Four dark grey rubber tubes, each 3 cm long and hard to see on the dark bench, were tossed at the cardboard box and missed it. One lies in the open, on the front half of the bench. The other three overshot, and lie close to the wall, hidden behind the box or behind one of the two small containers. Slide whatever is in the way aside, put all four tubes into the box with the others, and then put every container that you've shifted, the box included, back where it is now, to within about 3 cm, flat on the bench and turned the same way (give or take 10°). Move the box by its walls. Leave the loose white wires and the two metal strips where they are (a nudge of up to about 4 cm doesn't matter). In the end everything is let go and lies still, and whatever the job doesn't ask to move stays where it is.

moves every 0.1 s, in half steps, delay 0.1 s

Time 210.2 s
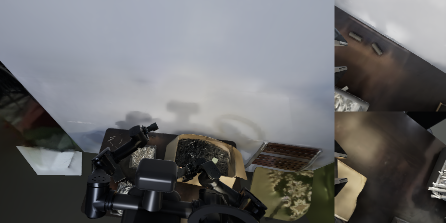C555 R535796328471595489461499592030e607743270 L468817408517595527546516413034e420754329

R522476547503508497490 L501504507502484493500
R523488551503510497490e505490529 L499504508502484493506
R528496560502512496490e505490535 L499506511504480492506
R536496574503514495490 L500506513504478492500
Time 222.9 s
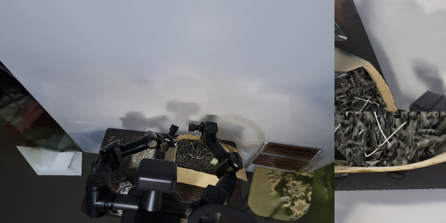C555 R577813403501600504516496599012e587736319 L516798397531579552587499450047e425747338

R492510473 L458520524497496503505
R491508469 L453530525496498501505
R490510465 L435538534495496504500
R492510471 L458524521
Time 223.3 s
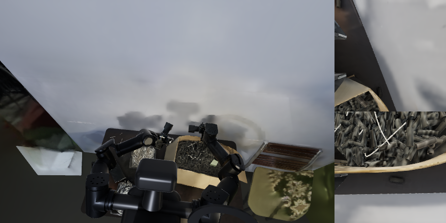C555 R577813400501600504516496599013e589737317 L508803401530581550587498451051e421746338

R492510471 L459526520497498503500
R491510466 L455536524497498503500
R491510463 L437546530497496505500
R492510471 L463530517
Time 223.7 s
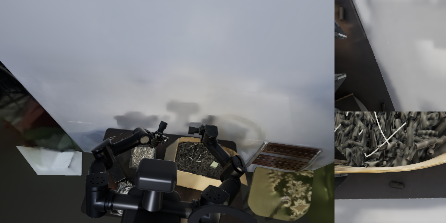C555 R577813397501600504516496599013e591738314 L499809405528583549588499452051e417745337

R492510471 L462530520
R491510466 L458538524498498501500
R490510462 L443548528498496504500
R492510468 L464532519
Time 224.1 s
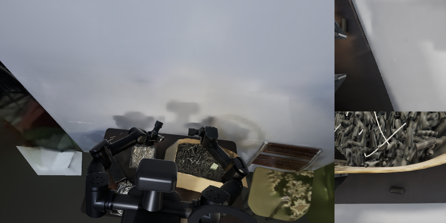C555 R576813394501600504516496599013e593738311 L491816410527583549588499453051e415744337

R492510468 L465532518
R491510463 L459540525498498501500
R490510462 L453544525
R489510458 L459540523
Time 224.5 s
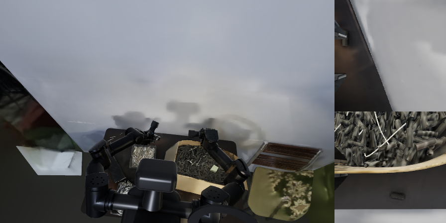C555 R576813390501600504516496599013e596738308 L483824414525584548589499454051e414744337

R488510453 L463538522
R488510450494498502506 L473530517
R490510449494498502500 L485520510500498503500e510508497
R489510448494498502500 L495508504e509508495
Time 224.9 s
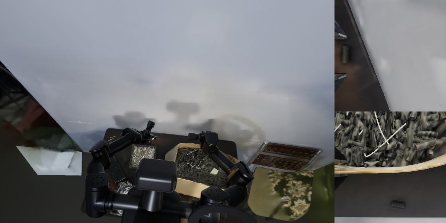C555 R575813383501600504516495599013e599739304 L478829418524584549589501455051e415744337

R488510450494498502500 L500504497
R488510463494498502500
R490510465494498502500e502512480
R490510465494498502500e502512480
